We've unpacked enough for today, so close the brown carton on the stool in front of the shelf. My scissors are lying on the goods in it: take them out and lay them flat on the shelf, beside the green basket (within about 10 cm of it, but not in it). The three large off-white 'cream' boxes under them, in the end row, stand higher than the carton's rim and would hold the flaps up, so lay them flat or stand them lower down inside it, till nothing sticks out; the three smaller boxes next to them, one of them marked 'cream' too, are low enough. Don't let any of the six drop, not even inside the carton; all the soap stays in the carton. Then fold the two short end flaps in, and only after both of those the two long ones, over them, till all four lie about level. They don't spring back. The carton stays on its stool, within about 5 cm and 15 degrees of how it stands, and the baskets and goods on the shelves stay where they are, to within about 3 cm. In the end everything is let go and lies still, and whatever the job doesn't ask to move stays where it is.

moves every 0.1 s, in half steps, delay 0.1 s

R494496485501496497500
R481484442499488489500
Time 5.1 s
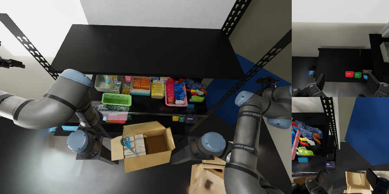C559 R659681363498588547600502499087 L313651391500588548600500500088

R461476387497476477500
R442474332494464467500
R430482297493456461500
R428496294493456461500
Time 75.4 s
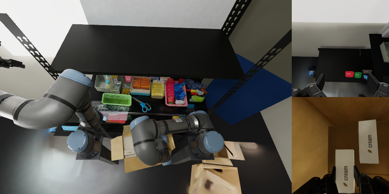C559 R525845327521594527515524404039 L313651391500588548600500500087

R497522499
R497516499
R498510501
R498506501500500500514
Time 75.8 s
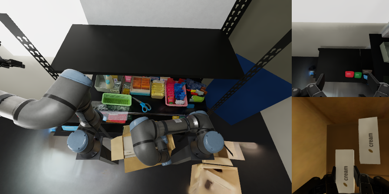C559 R525847327521594527515524404039 L313651391500588548600500500087

R498502501500500500508
R498500501500500500508
R500500500500500500508
R500500500500500500507
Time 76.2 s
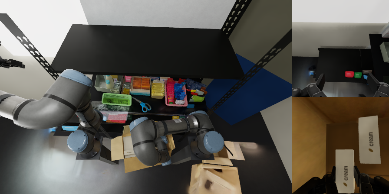C559 R524848327520594527515524404049 L313651391500588548600500500087

hold
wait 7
R501490497
R503480496
R502472495
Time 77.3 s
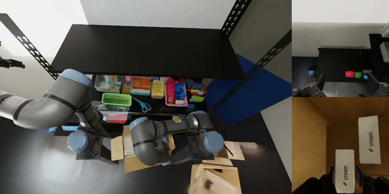C559 R525847327521594527515524404047 L313651391500588548600500500087

R500466491
R499462489
R499460489
R498470492
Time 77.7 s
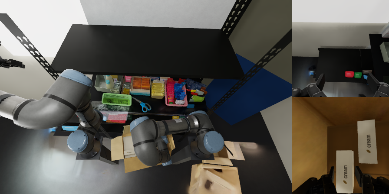C559 R525843326521594527515524404047 L313651391500588548600500500087

R499478494
R498488496
R498494496
R499496498
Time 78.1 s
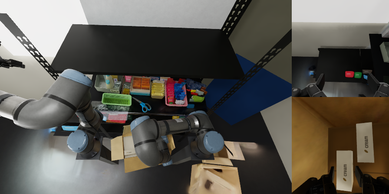C559 R525841326521594527515524404047 L313651391500588548600500500087

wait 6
R495492496498502501500
R485466485491510500500
R471428470479520499500
R460380458468532499500
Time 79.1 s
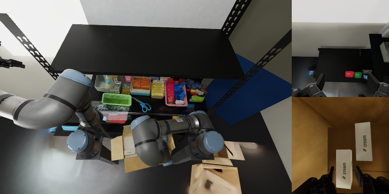C559 R524838324521595524513522403047 L313651391500588548600500500087

R453334448456542498500
R455296444450550499500
R461272446445552499500
R473268453446550501500
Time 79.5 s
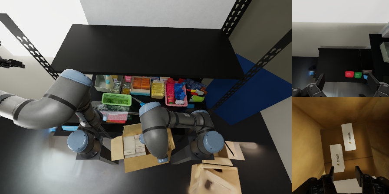C559 R517815317524597499493501400047 L313651391500588548600500500087

R484286461454544502500
R494330471462534502500
R500386482476522501500
R502432490487514500500
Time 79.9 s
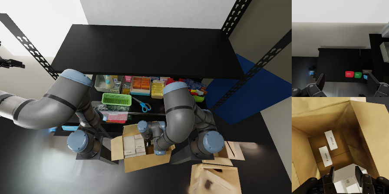C559 R516794313522596481479485403047 L313651391500588548600500500087

R502466495493508499500
R502484499
R500492500
hold
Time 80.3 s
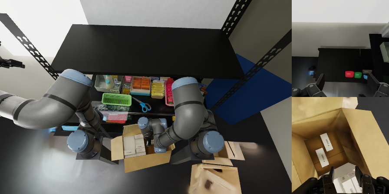C559 R516790312521595477476482405047 L313651391500588548600500500087

hold
hold
hold
hold
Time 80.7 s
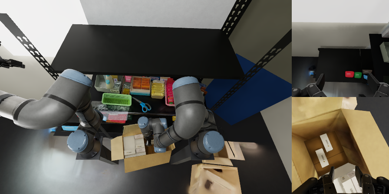C559 R516790312521595477475482405047 L313651391500588548600500500087

hold
R487506498502496499500
R452514491505488497500
R404524480511476494500
R352532462516462492500
R312538443521450489500
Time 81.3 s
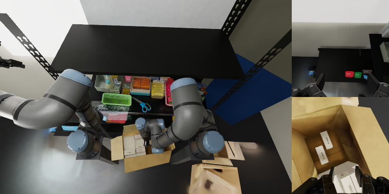C559 R508791311524595481481485403047 L313651391500588548600500500087

R288538423523444488500
R290532409525442487500
R313526406523446488500
R356518419518456491500
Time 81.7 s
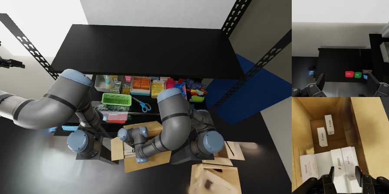C559 R481796301532595498506496400047 L313651391500588548600500500087

R405510444512470494500
R446506465507482496500
R473504483503490496500
R488504490
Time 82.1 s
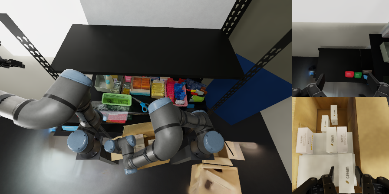C559 R472797296533594505515500401047 L313651391500588548600500500087

R495502496
hold
hold
hold
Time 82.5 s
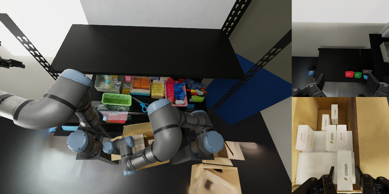C559 R471797295534594505516500401047 L313651391500588548600500500087

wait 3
R503512501
R504522500
R503534501
R502540499501502502500
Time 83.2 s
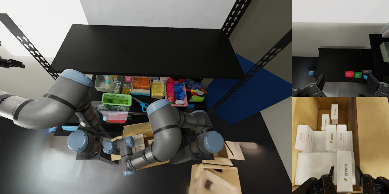C559 R472798295534594505516500401047 L313651391500588548600500500087

R502544499
R500546500
R500536500
R500524500
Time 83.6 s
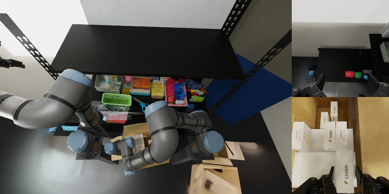C559 R472804295534594505516500401047 L313651391500588548600500500087

R500514500
R497506499
hold
hold
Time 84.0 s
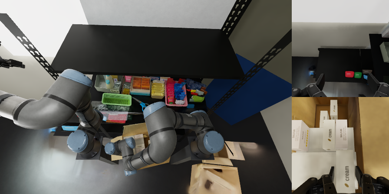C559 R472805295534594505516500401047 L313651391500588548600500500087

R497500499500500500460
R500500500500500500460
R500500500500500500460
hold
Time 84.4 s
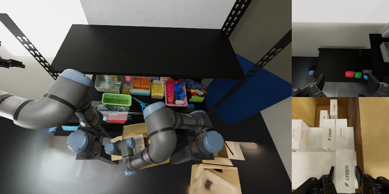C559 R472805295534594505515500401037 L313651391500588548600500500087

R500500500500500500463
R500500500500500500463
R500500500500500500463
hold
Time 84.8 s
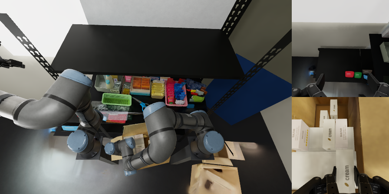C559 R472805295534594505515500401037 L313651391500588548600500500087

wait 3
R500490500
R500478500
R501468502
R501460502
R502458504
R503456505
R502456508
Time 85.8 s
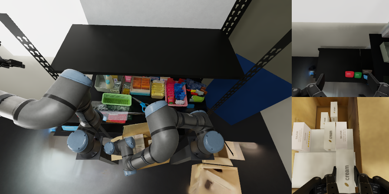C559 R472801295534594505515500401037 L313651391500588548600500500087

R504456512
R502456512
R503456514
R503466510
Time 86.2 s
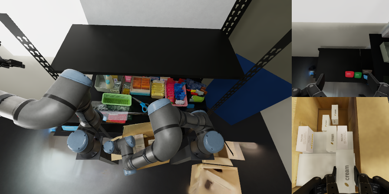C559 R472796296534594505516500401037 L313651391500588548600500500087

R502476508
R501486506
R502492504
R501496502
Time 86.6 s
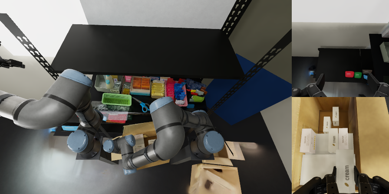C559 R472793297534594505515500401037 L313651391500588548600500500087

hold
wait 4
R511500503
R540500515
R584500531
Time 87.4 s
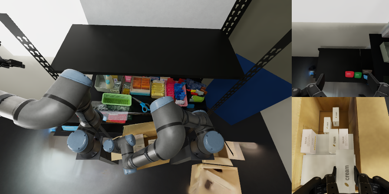C559 R474793298534594505515500401037 L313651391500588548600500500087

R632498546499500503490
R675496559
R706492566498500505490
R715490566
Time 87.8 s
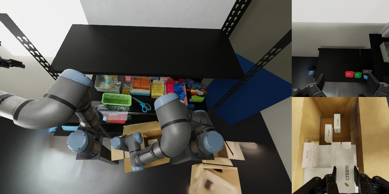C559 R490793303533594505515500401037 L313651391500588548600500500087

R701488560
R662488546
R609492531
R566494518
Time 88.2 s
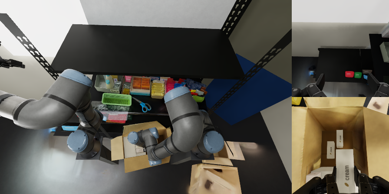C559 R512791310532595505515500401037 L313651391500588548600500500087

R534498509
R516498505
R506500503
hold
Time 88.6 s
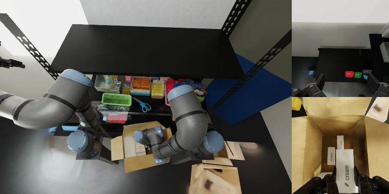C559 R517791311532595505515500401037 L313651391500588548600500500087

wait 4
R502510499
R513538502
R530578505
R554620512
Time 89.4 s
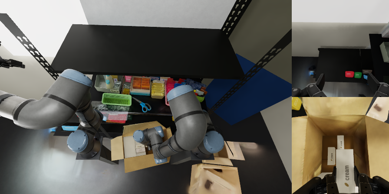C559 R517793312531595505515500401037 L313651391500588548600500500087

R579652517501500497490
R602668523
R619670526502500495490
R628656528
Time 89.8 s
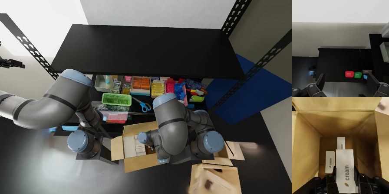C559 R526812314532595505515500401037 L313651391500588548600500500087

R621630525
R599596521
R568560514
R543534509
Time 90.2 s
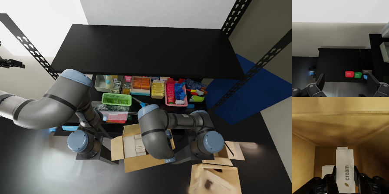C559 R540827316533594505515500401037 L313651391500588548600500500087

R523518506
R513508502
R507504501
R504502500
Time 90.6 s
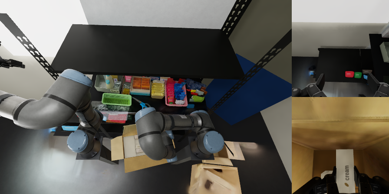C559 R542829317533594505515500401037 L313651391500588548600500500087

hold
hold
hold
hold
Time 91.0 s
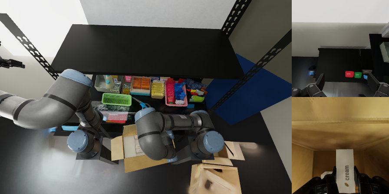C559 R543829317533594505515500401037 L313651391500588548600500500087

hold
R500508500
R500514500
R500522500
R497526499
R497522499
R497516499
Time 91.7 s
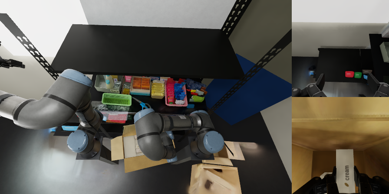C559 R543831317534594505515500401037 L313651391500588548600500500087

R497510499
R498506501500500500514
R498502501500500500511
R498502501500500500511
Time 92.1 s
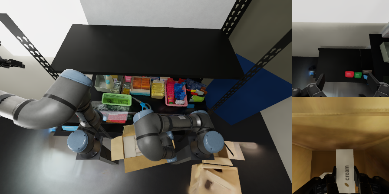C559 R543832317534594505515500401037 L313651391500588548600500500087

R498500501500500500511
R500500500500500500510
hold
hold
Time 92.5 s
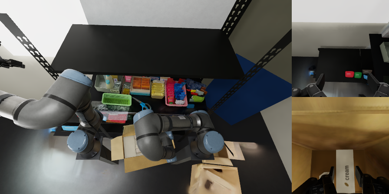C559 R542833317533594505515500401048 L313651391500588548600500500087

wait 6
R500490500
R498480501
R498472501
R497466499
R498464501
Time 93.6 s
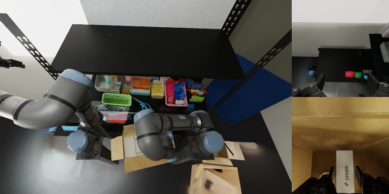C559 R543830317534594505515500401048 L313651391500588548600500500087

R498462501
R498470501
R500480500
R500488500
